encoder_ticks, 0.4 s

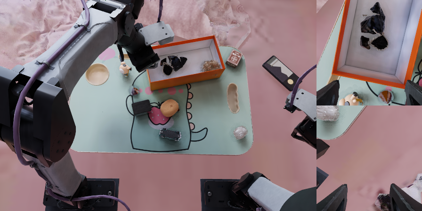R joints -43 80 61 -72 -4 -86, 169 -374 136, 5 5 -100, 68 -74 -1, 46. L joints -20 112 92 -54 16 43, 391 34 126, 15 -35 -92, -91 -41 1, 71. Camera 48 4 714, 30 0 -95, 1 -100 0
1556,2954,2748,1226,2003,1070,46,1819,3324,3093,1433,2233,2537,71

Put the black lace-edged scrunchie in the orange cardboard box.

1556,2954,2748,1226,2003,1070,47,1883,3242,3029,1413,2255,2619,72
